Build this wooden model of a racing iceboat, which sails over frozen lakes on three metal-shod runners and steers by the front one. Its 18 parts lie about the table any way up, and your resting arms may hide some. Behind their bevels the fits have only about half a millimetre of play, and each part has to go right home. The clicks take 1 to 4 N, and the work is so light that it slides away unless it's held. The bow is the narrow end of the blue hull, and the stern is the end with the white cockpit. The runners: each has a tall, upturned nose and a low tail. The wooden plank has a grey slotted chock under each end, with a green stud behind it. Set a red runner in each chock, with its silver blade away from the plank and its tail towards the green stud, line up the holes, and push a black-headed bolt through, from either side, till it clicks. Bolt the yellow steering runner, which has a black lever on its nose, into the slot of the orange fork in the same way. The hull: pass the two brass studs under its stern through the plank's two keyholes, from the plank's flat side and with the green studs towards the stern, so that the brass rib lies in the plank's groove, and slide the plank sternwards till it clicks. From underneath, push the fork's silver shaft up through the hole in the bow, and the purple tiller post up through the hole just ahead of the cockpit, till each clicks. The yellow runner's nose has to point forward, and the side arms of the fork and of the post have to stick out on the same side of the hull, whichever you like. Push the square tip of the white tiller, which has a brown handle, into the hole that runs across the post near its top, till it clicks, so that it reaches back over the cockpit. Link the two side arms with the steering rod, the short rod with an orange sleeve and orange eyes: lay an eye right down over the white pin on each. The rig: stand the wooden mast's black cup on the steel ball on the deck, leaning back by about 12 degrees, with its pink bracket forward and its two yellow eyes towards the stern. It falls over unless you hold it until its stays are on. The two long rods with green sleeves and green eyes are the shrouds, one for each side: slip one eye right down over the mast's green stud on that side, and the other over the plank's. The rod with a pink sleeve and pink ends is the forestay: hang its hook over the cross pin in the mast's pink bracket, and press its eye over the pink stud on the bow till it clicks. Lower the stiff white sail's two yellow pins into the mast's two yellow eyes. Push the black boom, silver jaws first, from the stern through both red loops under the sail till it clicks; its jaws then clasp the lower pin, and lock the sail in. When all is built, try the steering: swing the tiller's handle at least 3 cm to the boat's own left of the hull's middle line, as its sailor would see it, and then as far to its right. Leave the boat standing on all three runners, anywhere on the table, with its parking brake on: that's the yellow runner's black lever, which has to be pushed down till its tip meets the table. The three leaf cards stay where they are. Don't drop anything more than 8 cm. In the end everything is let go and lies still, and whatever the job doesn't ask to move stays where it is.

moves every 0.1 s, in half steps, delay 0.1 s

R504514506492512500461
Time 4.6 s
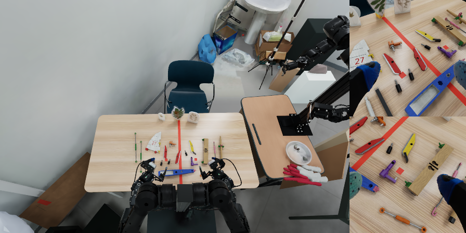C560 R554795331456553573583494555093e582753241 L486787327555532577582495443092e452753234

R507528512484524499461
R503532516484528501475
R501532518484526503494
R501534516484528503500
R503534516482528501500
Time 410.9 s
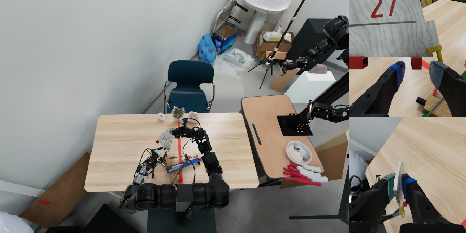C560 R496766371413542526548561563003e562761307 L492796352564521574574509433031e445764262

R494480506502502508498
R494480506502502508498
R495456490510496507498 L479494477
R499432474520490505498 L462486456
R502434458528486505498 L463482446500506506500
R505450450532484504498 L477476451501514512500
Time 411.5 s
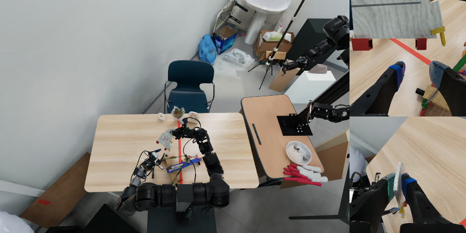C560 R496759366412540525544554572003e564761306 L487795345565522573572511432031e441760259

R507464444532484504498 L490472459501520516500
R507464446532484504498 L496474466501520516500
R507468446532482504498 L500472468501522516500
R507468446532482504498 L500476468501522518500e460446506
R507472446532484504498 L498474468503522518500e461440510
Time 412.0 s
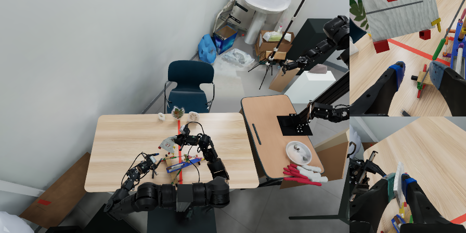C560 R499756350409538519532531590003e572764298 L485788336573532560556521420031e432748256

R505474446532484506498 L500476466501522518500
R507480444532482506498 L502476466501522518500
R507484444532482504498 L502474468501522518500
R507488444530482504498 L500476466501522516500
R507488442530482504498 L500476466501522516500
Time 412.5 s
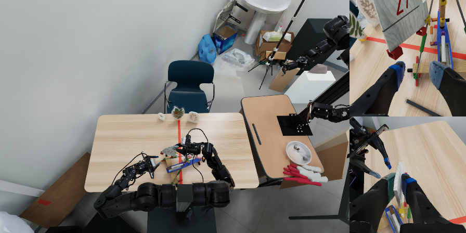C560 R501757336408536514516504599003e580764290 L484783328577544546536530411031e425735258

R507492444530482504498e554478467 L502476466501522518500e490450501
R507494444532482506498e581452476 L504476464501524518500e501486476
R507504440528482501498 L500478468501520516500
R503504444522482501498 L499480476501516514500
R498496456518486505498e535468490 L501482482501512510500
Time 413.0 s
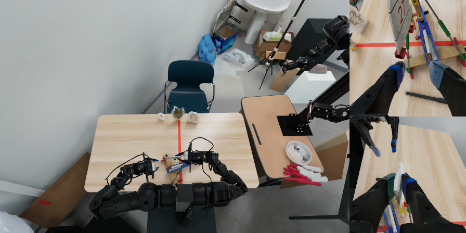C560 R504760323407536510502478597003e591758282 L484777320577555532514534407031e424727257

R500496468514490505498 L509494490502508506500e495482510
R497494474510492507498 L514506499e491474526
R497492480508492506498 L516510497498504502500
R497490484508494506498e520474507 L514508497
R497490486508494506498e522470509 L514506499500504502500
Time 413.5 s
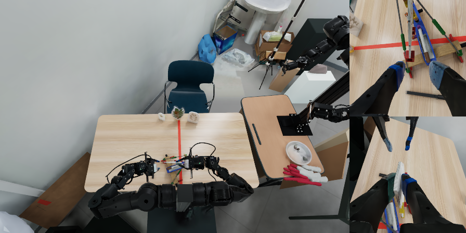C560 R506763316407536507495469595003e596753279 L486778320576558530509535407031e423724259

R495488484508494506498 L514506499
R495486486508496506498 L514506499
R495486488506496508498 L512506499
R494484494502496508498e511482511 L506504498
R494482498500498508498e509482515 L504502496
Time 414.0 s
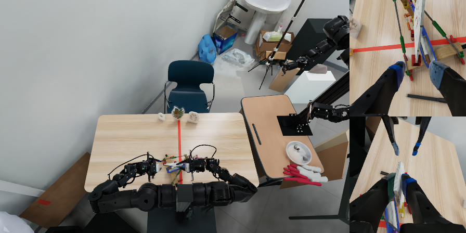C560 R506765313407537505491465593003e599749280 L488779320576558529507536407031e422722264

R494482502502500508498
R492482500502500508498
R494482500502500508498
R494482500500500508498
R494482502500500508498
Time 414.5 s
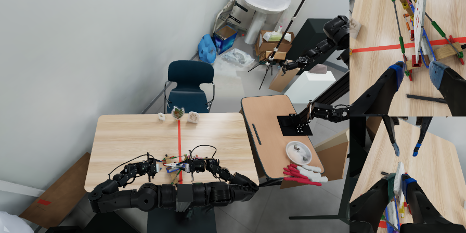C560 R506765313407537505491464593003e600747281 L488779320576558529508536407031e422722264

R494482502502500506498
R494482500500500508498
R492482500500500508498
R494482502500500508498
R492480500500500508498
R492482500500500508498
R492482500502498508498
R494482500502498508498
R494482500500500508498
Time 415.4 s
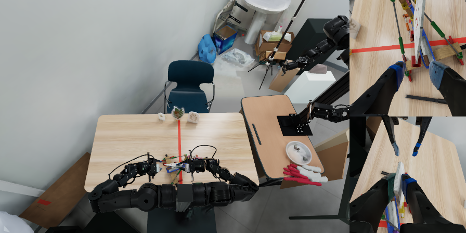C560 R506765313407537505491464593003e600747281 L489779320576558528508536407031e422722264

R490472501501500512498
R486462501501498516498
R488466501501498514498
R490474501501500510498e503492510
R492476502501500510498e503492510
